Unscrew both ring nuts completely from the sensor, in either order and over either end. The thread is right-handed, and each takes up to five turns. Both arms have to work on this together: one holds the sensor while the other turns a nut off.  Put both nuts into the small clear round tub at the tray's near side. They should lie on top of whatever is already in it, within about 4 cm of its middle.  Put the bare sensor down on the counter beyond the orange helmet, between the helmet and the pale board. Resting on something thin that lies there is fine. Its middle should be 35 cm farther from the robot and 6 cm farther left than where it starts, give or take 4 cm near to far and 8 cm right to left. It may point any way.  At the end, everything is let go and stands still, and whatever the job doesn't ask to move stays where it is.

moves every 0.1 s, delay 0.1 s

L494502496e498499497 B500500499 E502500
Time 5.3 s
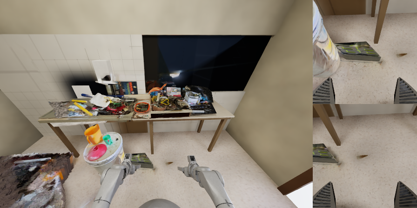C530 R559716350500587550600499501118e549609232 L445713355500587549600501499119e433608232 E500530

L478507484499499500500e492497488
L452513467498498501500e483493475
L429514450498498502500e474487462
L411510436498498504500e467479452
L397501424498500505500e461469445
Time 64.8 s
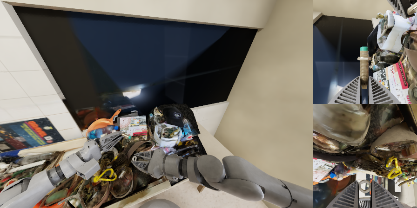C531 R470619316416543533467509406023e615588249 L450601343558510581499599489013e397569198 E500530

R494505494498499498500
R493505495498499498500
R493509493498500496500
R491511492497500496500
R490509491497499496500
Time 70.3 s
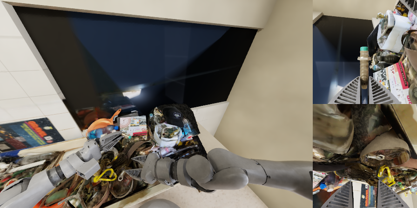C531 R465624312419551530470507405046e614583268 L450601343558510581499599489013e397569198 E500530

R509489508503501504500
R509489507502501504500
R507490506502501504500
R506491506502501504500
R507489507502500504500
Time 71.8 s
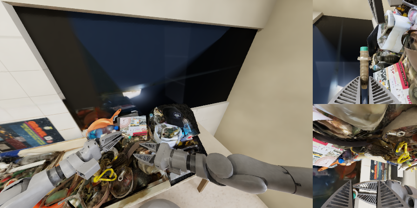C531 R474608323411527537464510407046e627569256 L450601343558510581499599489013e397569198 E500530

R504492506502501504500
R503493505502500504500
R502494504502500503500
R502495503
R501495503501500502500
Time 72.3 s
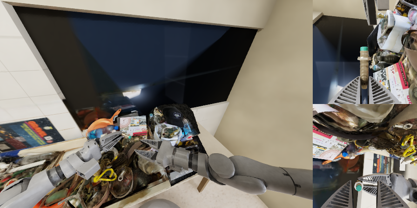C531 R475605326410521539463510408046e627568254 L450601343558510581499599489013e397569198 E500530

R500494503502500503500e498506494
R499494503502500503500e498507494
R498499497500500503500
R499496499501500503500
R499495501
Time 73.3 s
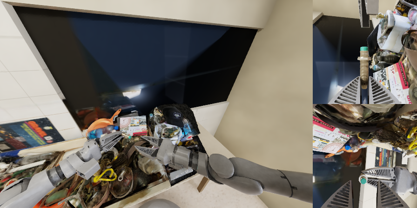C531 R475601329409514540461511409046e626571253 L450601343558510581499599489013e397569198 E500530

R499497500
R499497500501500502500
R499497500e497506495
R499498499501500502500
R498502497
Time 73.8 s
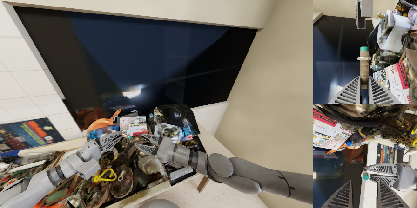C531 R475599330409510541460511409046e626572252 L450601343558510581499599489013e397569198 E500530

R498499498501499501500
R499497499501499502500
R499497500
R499498499
R499499498
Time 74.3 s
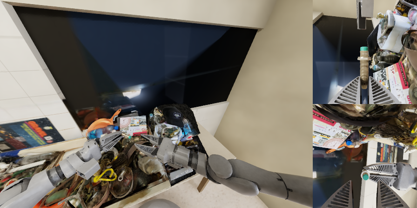C531 R475599330409509541460511409046e625573251 L450601343558510581499599489013e397569197 E500530

R499499498
R499499498
R499499498
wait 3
R500500499480502509500 L504500498
R500500500460504519500 L507500496
R500499500452504523500 L509501495500499500490
R500499500452504523500 L510502495
R500499500453504523500 L510501495499498500490
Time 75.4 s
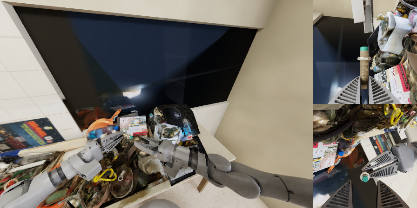C531 R475599329409507541463443426046e625573251 L453600341557509581499599490013e399569195 E500530

R500499501453504522500 L510501495
R501499501453504522500 L510501494
R500499499453504522500e499502497 L509501494500499499490
R500500499453504522500e499503497 L509501495
R498502494451503523500 L509500495
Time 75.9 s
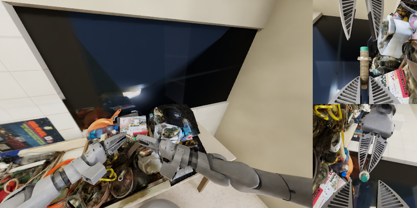C531 R476598331410506543494400502046e625573251 L458601339556509582500599489013e403570192 E500530

R498500497454503523500 L509499495
R499498499458503521500 L509499496
R499497500472502514500 L506500497
R500497500474502513500 L505501497
R500499500470502514500 L506501497
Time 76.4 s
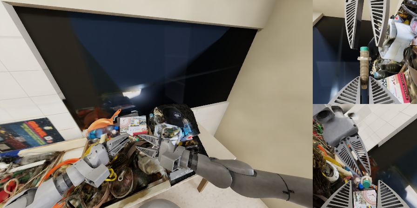C531 R475599330410506544524423559046e625574250 L462600337556509583500599489013e405570190 E500530

R499499499470502514500 L507501497
R499498499483501509500e497506494 L504501498
R500498499484501509500e497506493 L503501498
R500502497478501511500 L504501497
R499499499478501511500 L505501497
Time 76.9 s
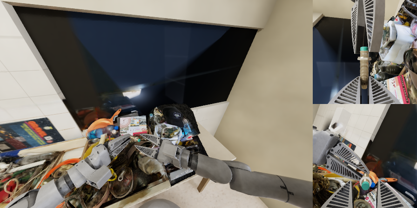C531 R475599330411507544538460583046e624575249 L464600336556509583500599489013e406570189 E500530

R499497500481501509500 L504501498
R500497500485501508500 L504501498
R500497500486501507500 L503501498
R500498500486501507500 L503501498
R500498500487501507500e498504494 L503502499
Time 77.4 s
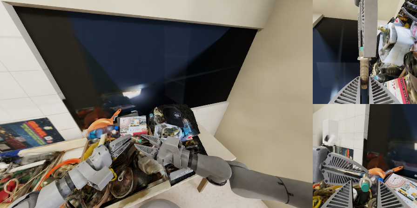C531 R475599330411508544544496590046e624576248 L466599335556509583500599489013e407570187 E500530

R500498500488501506500e497505493 L503502499
R499502498487501506500 L502501499
R499501498488501506500 L503501498
R500499499488501506500 L503501498
R500498500488501506500 L502501499
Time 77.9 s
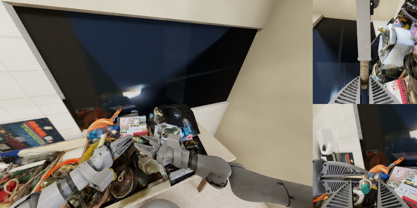C531 R475599330411508545545519587046e623577247 L467599335556509583500599489013e408570187 E500530

R500498500474502513500 L501501499
R500498500458503520500
R500498500453504523500
R500498500453504523500e499502496
R500498500473502514471
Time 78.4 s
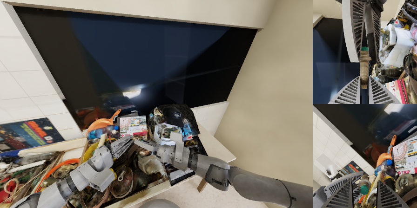C531 R476599331411510544533581548046e623577246 L467600335556509583500599489013e408570187 E500530

R499499497492500504471
R500499500499500501487
R500498500500500500495
R500499500500500500495
R500498501500500500495
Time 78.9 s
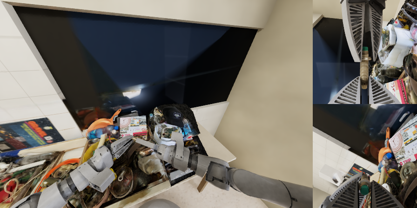C531 R475599330411510544530585542023e623578245 L467600335556509583500599489013e408570187 E500530

R501499500520498491505
R501499500540496481500
R501499500547496478500
R500499500547496478500
R500498500548496478500
R500498500548496478500
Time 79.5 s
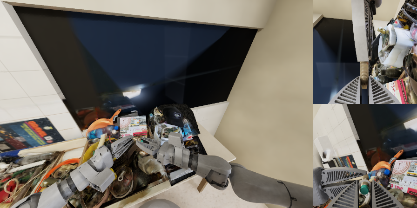C531 R476599330411508544545513588024e623578245 L467600335556509583500599489013e408570187 E500530

R500498500548496478500e498503498
R500498500548495478500e499502498
R500499499547496478500
R500499499547496478500
R500498499547496478500
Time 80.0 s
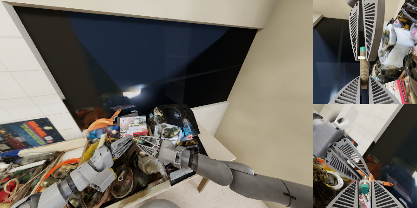C531 R476599330410506544525426562024e623578245 L467600335556509583500599489013e408570187 E500530

R500498499548495478500
R500498499548495478500
R500498499548496478500
R500498499548496477500e499502496
R500499499547496477500
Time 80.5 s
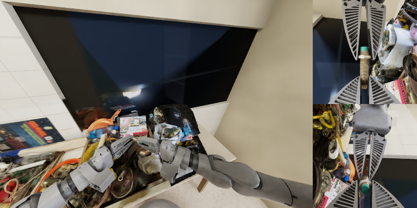C531 R476598330409506542484403480024e623577246 L467600335556509583500599489013e408570187 E500530

R500500498547496478500
R500500499547496478500
R500500499547496478500
R500500499547496478500
R500500499547495477500
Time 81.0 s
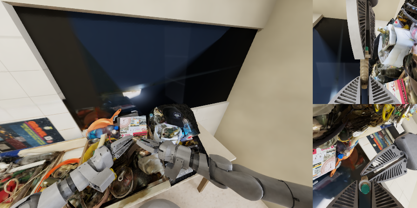C531 R476598329409507541460456419024e623577245 L467600335556509583500599489013e408570187 E500530

R500500499547495477500
R500500500528497487500e498503497
R500501500508499497500e497504496
hold
hold
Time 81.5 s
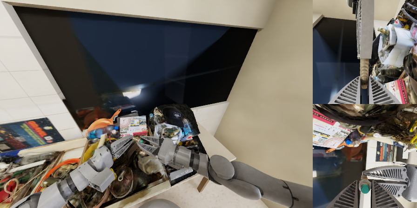C531 R476598329409508540460510409024e623578244 L467600335556509583500599489013e408570187 E500530

hold
hold
R500501500500500499525
R500500500500500499525
R500501500500500500516
hold
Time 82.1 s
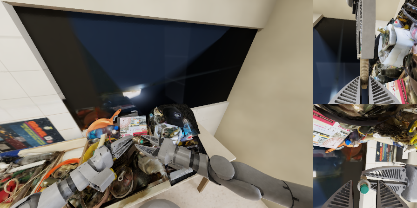C531 R476599329409508540460510409046e623578244 L467600335556509583500599489013e408570187 E500530

hold
hold
hold
R499499499479502510500
R499499499458504519500
R500501499451504523500
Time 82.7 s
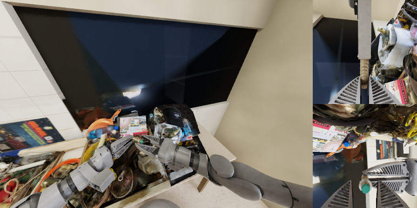C531 R476598329409507541458488410046e623578244 L467600335556509583500599489013e408570187 E500530

R500501499451504523500
R500502500451504523500
R499501499450504524500
R500501499451504524500
R500500499450504524500
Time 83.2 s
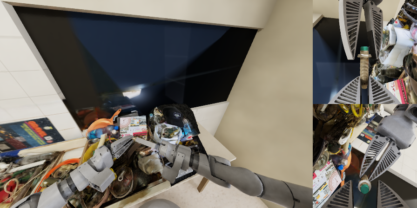C531 R476598329409506542481406471046e622578243 L467600335556509583500599489013e408570187 E500530

R500501499450503523500e495507493
R500501499450503523500e494509491
R499503496449504524500
R499502497450504524500
R500502498451504523500
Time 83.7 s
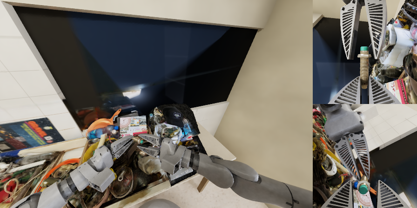C531 R476598330410506543522421557046e621581241 L467600335556509583500599489013e408570187 E500530

R500501499451504523500
R500502499450504523500
R500502499450504523500
R500502499450504523500
R499502499450504523500
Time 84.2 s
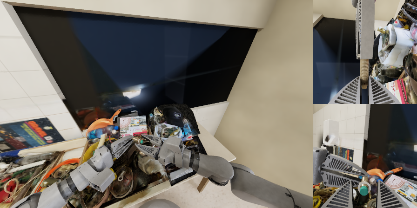C531 R477598330411507544544499590046e619583238 L467600335556509583500599489013e408570187 E500530

R499502498451504523500
R499501498451504524500
R500502499450505524500
R501503500450504523500
R500502499450504523500
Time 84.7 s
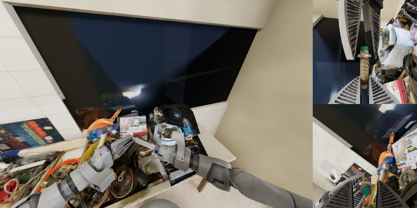C531 R476598330411509544530584546046e617585236 L467600335556509583500599489013e408570187 E500530

R500502500450504523500
R500502499451504523500
R501502500451504523500
R501501500471502514471
R501501501492501504471
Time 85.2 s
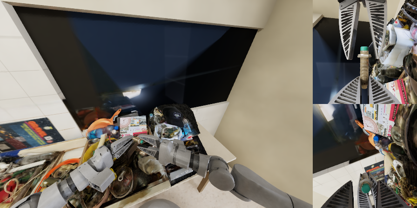C531 R476599329410510541492592461031e614587233 L467600335556509583500599489013e408570187 E500530

R501501501499501500487
R501500501499501500495
R501500501500500500495
R501500501500500500495
R500500501520498490505
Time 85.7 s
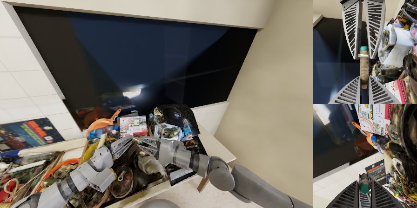C531 R476599329410510542492591460024e615587233 L467600335556509583500599489013e408570187 E500530

R501499501541497481500
R501499501550496477500
R501499500549496477500
R501498501549496477500e508491508
R501498500549495477500e508492507
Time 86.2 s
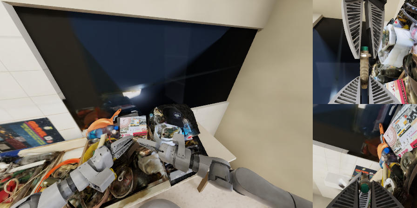C531 R477600329411510544529587541024e617585235 L467600335556509583500599489013e408570187 E500530

R501497501550495477500
R500497500550496477500
R500497500550496477500
R500497500550495477500
R500497499550495477500
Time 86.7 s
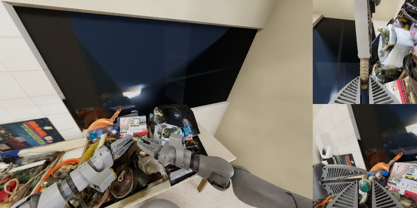C531 R477599330411508545545515588024e619583237 L467600335556509583500599489013e408570187 E500530

R500497499550495477500
R500497499550495477500
R500497498550495477500
R500497498549495477500
R499498498549495477500
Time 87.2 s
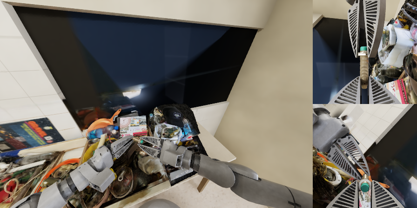C531 R477599330410506544521418554023e621581240 L467600335556509583500599489013e408570187 E500530

R499498498549495477500
R499498498549495477500
R499499498549495477500
R499499497549495477500
R500499497549495477500
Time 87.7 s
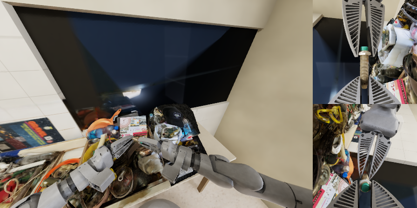C531 R477598329409506542479408468023e622579241 L467600335556509583500599489013e408570187 E500530

R500499497549495477500e499501495
R500499498549496477500e498503495
R500501498549496477500
R500501498549496477500
R500501498550496476500
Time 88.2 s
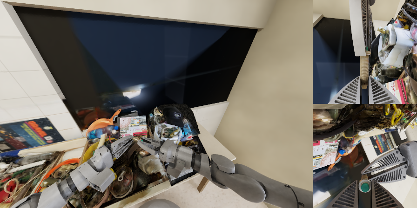C531 R477598329409507541459473413023e622579241 L467600335556509583500599489013e408570187 E500530

R500501499529497486500
R500500499508499496500
hold
hold
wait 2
R500501500501500499525
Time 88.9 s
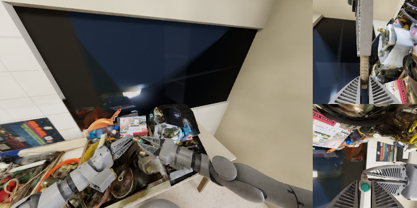C531 R477598328409508541460510409023e622578241 L467600335556509583500599489013e408570187 E500530

R500501500500500500525
R500501500500500500516
hold
hold
hold
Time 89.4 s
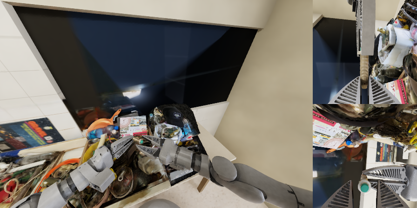C531 R477599328409508541460510409046e622578241 L467600335556509583500599489013e408570187 E500530

hold
R500499500479502510500
R500499500459503520500
R499501499451503523500
R500502499451504523500
R499502498450504523500
R499501497450503523500
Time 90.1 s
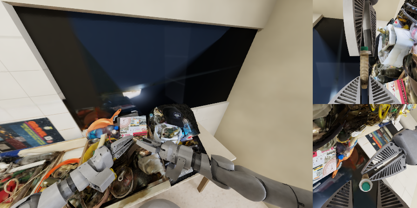C531 R478598329409506542465434433046e622579240 L467600335556509583500599489013e408570187 E500530

R498499497450503524500
R499500497450504524500e495507493
R499501498450504524500e494508491
R499502495450503524500
R499501497450503523500
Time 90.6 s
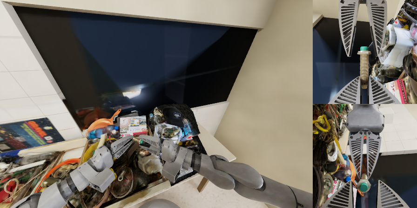C531 R478598329410505543506403525046e620581238 L467600335556509583500599489013e408570187 E500530

R499501498451504523500
R499500498451504524500
R500501499450504524500
R501501500450504523500
R500501499451504523500
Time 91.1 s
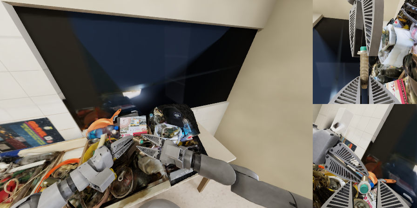C531 R478598330411507544540470586046e618584235 L467600335556509583500599489013e408570187 E500530

R499500498451504523500
R499500498450504523500
R499501497450504524500
R499501498450504524500
R500502499450504523500
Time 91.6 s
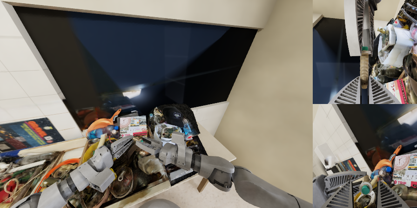C531 R478598329411508544541556572046e615586232 L467600335556509583500599489013e408570187 E500530

R500502499450504523500
R500502499450504523500
R501501500450505523500
R501501500451505523500
R500501500451504523500
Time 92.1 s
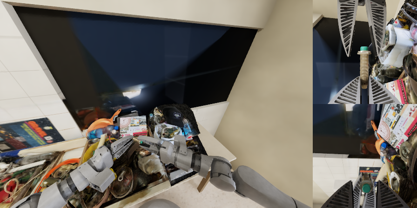C531 R477599328410510542507599493046e612589230 L467600335556509583500599489013e408570187 E500530

R501502502471503513472e498501497
R502502503492502503472e502498500
R501501501499501500486
R501500501499500501495
R501500501499500501495
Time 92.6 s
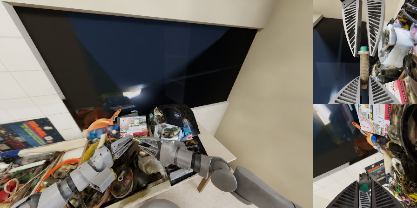C531 R477599328410510542492591460023e611590228 L467600335556509583500599489013e408570187 E500530

R501500501500500500495
R501500501521499490505
R501500501542497480500
R501499501549496477500
R501499501549495477500
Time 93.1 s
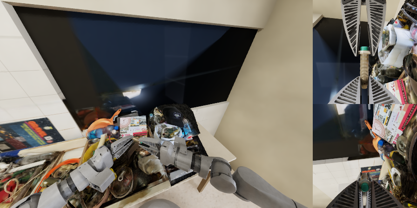C531 R477599328410510543510599498023e612589229 L467600335556509583500599489013e408570187 E500530

R501499500549495477500
R501498500549496477500
R501498500549496477500
R501498500550496477500
R500498500550495477500
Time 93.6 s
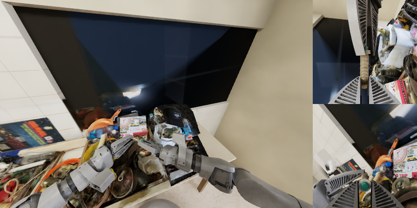C531 R478599329411509544542552574023e616586231 L468600335556509582500599489013e408570187 E500530

R500497500550495477500
R500497500550495477500
R500497499549495477500
R500497499549495477500
R500498498549495477500
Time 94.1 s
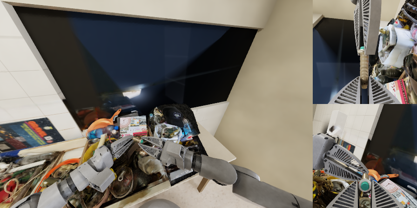C531 R479599329411507544534447578023e619583235 L467599335556509583500599489013e408570187 E500530

R499498498550495477500
R499498498550495477500
R499498498549495477500
R499498498549495477500
R500499498549495477500
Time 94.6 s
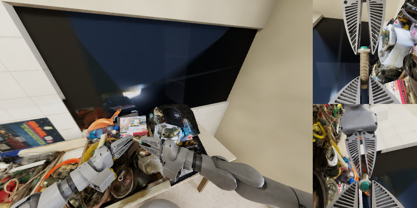C531 R479598329410506543499401512023e621580238 L467600335556509583500599489013e408570187 E500530

R500499498549495477500
R500499499549496477500
R500498499549496477500e499501496
R500498499549496477500
R501499500549496477500
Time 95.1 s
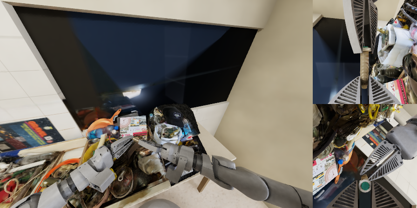C531 R478598328409507541464438430023e622578239 L467600335556510583500599489013e408570187 E500530

R501499500549496477500
R501500500549496477500
R501500501528498487500
R501500501508499497500
L497500502
